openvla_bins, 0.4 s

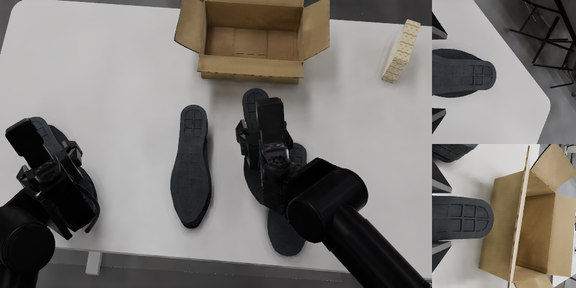R 87 -38 1089, -10 -50 86, 99 -14 4, 57. L -321 29 1024, -40 -28 87, 82 -53 21, 78. Camera 1094, 0 -36 -93

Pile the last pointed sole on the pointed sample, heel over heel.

86 133 116 136 131 139 63 128 128 128 128 128 128 190
